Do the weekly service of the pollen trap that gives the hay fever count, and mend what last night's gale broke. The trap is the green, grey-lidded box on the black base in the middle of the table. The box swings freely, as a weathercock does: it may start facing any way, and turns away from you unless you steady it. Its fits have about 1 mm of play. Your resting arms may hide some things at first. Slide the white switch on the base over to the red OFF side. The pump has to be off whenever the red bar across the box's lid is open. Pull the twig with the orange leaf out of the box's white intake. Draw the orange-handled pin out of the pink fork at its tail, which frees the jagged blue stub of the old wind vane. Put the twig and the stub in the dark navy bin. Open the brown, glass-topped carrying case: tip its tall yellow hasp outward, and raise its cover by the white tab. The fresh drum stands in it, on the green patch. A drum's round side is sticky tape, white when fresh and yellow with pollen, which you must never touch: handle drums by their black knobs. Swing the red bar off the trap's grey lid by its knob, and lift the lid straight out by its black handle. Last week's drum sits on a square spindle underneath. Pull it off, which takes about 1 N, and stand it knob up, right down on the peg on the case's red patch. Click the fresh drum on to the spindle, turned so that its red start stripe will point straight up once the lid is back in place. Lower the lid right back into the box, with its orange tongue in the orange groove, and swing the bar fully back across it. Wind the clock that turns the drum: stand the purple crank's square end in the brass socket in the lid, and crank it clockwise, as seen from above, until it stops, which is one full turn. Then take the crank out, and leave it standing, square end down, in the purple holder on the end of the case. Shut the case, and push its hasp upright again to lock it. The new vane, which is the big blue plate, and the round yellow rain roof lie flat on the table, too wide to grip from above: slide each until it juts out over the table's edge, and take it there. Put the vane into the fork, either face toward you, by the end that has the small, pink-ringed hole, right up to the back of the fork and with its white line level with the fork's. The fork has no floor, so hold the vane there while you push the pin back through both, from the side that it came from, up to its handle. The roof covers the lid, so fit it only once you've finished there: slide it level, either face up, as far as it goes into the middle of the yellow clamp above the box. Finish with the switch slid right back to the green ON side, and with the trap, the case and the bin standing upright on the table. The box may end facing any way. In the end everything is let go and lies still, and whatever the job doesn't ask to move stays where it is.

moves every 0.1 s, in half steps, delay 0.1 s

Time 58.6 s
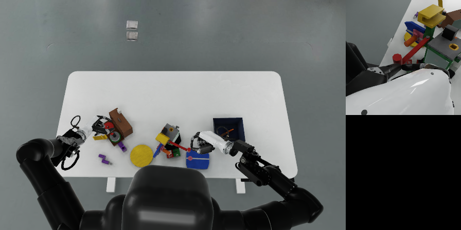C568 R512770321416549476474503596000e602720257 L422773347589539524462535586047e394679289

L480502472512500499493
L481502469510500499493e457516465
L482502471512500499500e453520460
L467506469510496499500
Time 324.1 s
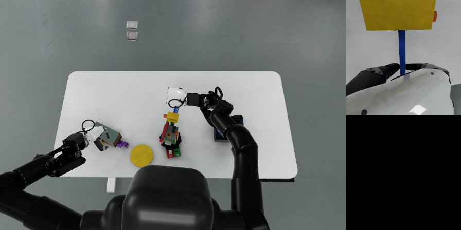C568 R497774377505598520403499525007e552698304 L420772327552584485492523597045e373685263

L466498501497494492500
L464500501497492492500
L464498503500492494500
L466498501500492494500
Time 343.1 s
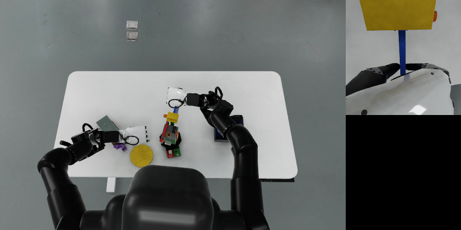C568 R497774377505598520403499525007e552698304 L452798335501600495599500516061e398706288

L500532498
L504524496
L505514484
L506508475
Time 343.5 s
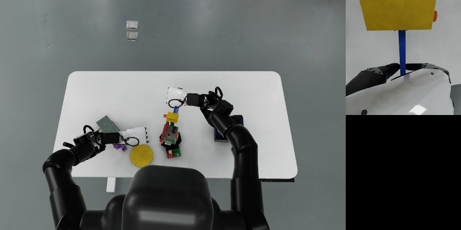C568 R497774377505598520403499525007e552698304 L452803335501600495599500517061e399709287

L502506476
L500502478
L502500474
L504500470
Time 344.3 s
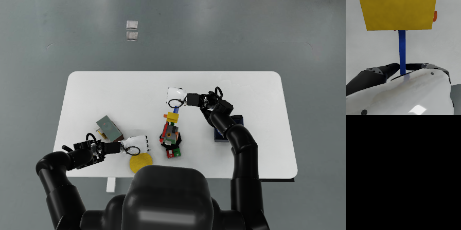C568 R497774377505598520403499525007e552698304 L454804324501600494599500517061e396707286

L504496480
L500498480
L503498482
L503500482e502488506
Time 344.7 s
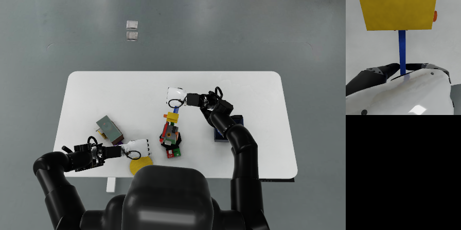C568 R497774377505598520403499525007e552698304 L455803320501600495599500516061e395705286

L501500482e505488508
L507494491
L505496492
L501498490
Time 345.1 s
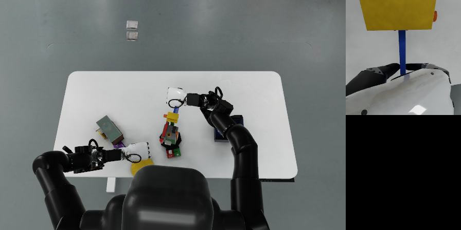C568 R497774377505598520403499525007e552698304 L455803316501600495599500516061e395704286

L501498490
L501500490e507490507
L499500490e509488509
L506494498
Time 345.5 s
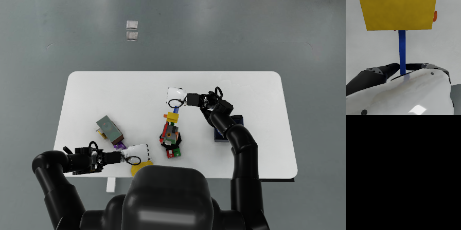C568 R497774377505598520403499525007e552698304 L455804314500600494599501517061e395703287

L506496498
L504498496
L503498494
L501498494
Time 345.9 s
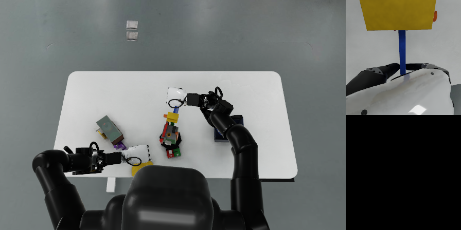C568 R497774377505598520403499525007e552698304 L456803313501600495599500516061e395702287

L500500494
L500500494e509492509
L500500494e511490511
L508494497
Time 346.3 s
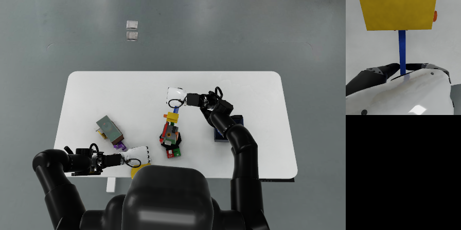C568 R497774377505598520403499525007e552698304 L455804312500600494599501517061e396702288

L506496496
L504498496
L502498496
L501498494
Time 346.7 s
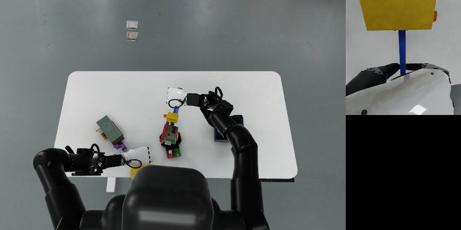C568 R497774377505598520403499525007e552698304 L456803311501600495599500516061e396701288

hold
hold
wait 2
R508500497500506500498 L499488506
R516500497500512500498 L497478510
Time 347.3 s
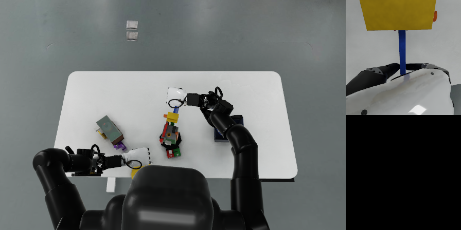C568 R498774377505598520404499526007e552698304 L456803310501600495599500516061e396701288

R516500495500510500498 L497478512
R518500495500512500498 L498480504494488497500
R521500492500516500498 L500480498487480493500
R523500490500518498498 L497488490481476492500
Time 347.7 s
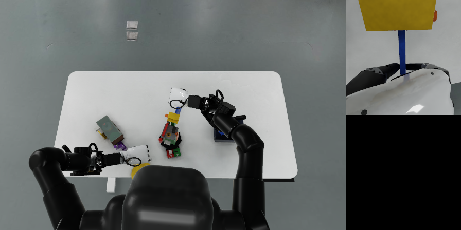C568 R501775376507598520406499535007e557696303 L456799311503600491598499522061e394698288

R525498490500518498498 L495496490479472490500
R523498488500518500498 L495500484477472490500
R523500488498518500498 L497502482477472490500
R521500486498516500498 L497500482477472490500
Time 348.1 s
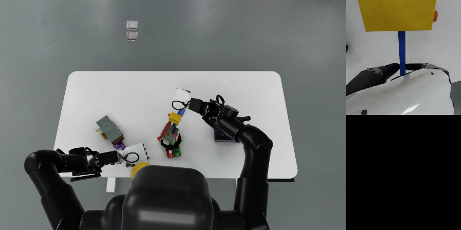C568 R506775374510598519412500548007e562693302 L455798309513597478591497541061e391698286

R521498486500516500498 L496500480475472490500
R521498484500518500498 L495498482475472490500
R519500484500518500498 L495498482477472490500
R519500484500518500498 L496498480475472490494
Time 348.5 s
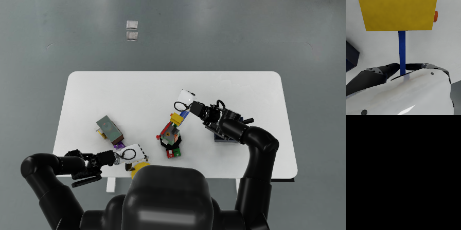C568 R510775371513598517419500559007e566692301 L455797306526590465580500560061e389699283

R519500484498518500498 L496498478475472490494
R517500485498516500498 L496496480475472490500
R515500485500514500498 L494496478473472490500
R513500485500514500498 L494496480475474490500
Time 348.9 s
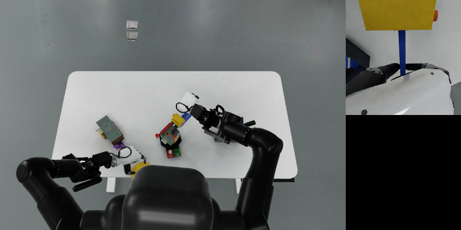C568 R514775369515598515428500569007e568692301 L454796302541580457566507575056e386700280

R511500485500512500498 L496496480475474490500
R509500487500512500498 L496496478475474490495
R509502487498512500498 L496496478473474490495
R505502492498506500498 L494494478473472490500
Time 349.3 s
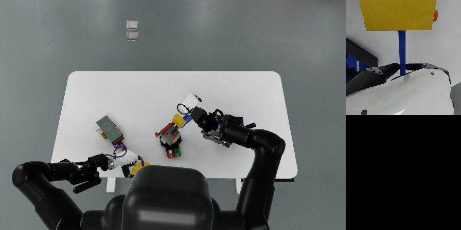C568 R517775366517598514435500576007e570692300 L454795299556568452551517584052e383700277

R502500496 L496494478475472488500
L496494478475474488500
L494494478473474490500
L494494478473474490500
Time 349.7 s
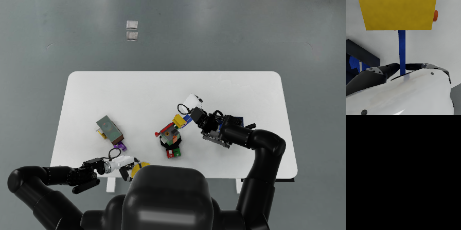C568 R517775366517598513436501577007e570692300 L453793295570554453536530588051e380701273

L496494478475474488500
L496494478475472488494
L494496476475472488494
L494496478475474488500
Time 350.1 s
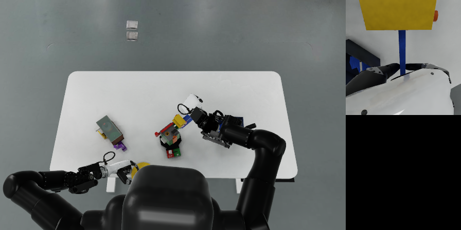C568 R517775365517598513436501577007e570692300 L452792291583539460521544587046e378701269

L496496478475474488500
L496494480475474488500
L496496478475472488500
L494498480475472488495
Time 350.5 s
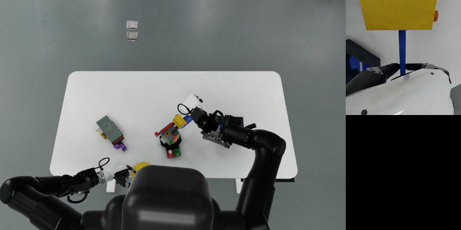C568 R517775365517598513436501577007e570692300 L452791288593525471509559580045e376701265

L494498478475472488495
L497498482477472488500
L496500480477472488500
L496502480477472488500
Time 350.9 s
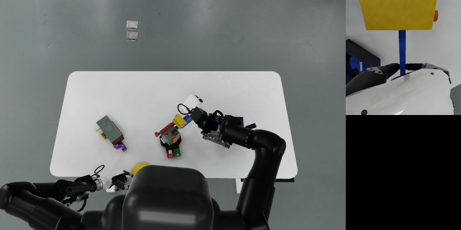C568 R517775365517598513436501577007e570692300 L451790284599512488499572570040e374702261

L497502482477472488500
L497502484477472488495
L497504484477472486495
L497506486477472486500
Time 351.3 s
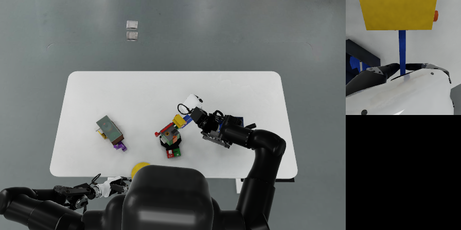C568 R517775365517598513436501577007e570692300 L450790281600503508493583556036e373704257

L495510488477470488500
L497512490479470488500
L499514488479470488500
L499516490479470488500
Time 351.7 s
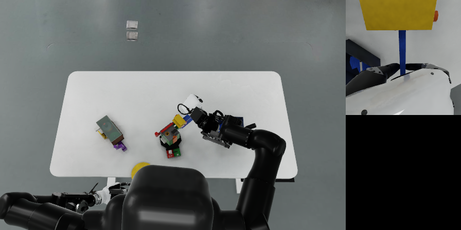C568 R517775365517598513436501577007e570692300 L449792280595496530491591540035e373707254

L499516492479470488500
L500518494481470490500
L500520494481468490500
L500520496483470489500
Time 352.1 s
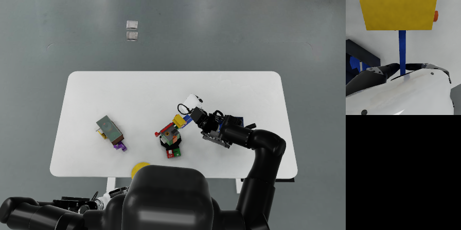C568 R517775365517598513436501577007e570692300 L448795279586495551491597525035e374711250

L500520496485476491500
L500518498487480493500
L502514500489482493500
L502514500492484495500
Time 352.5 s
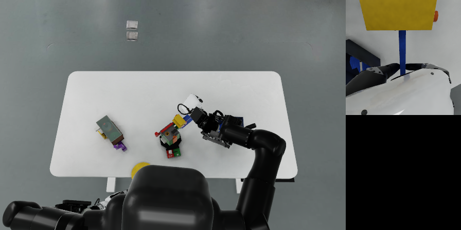C568 R517775365517598513436501577007e570692300 L448799279575496566494599513035e375715248

L500514500492486495500
L500512500494486495500
L500508500496490496500
L502508500496492498500
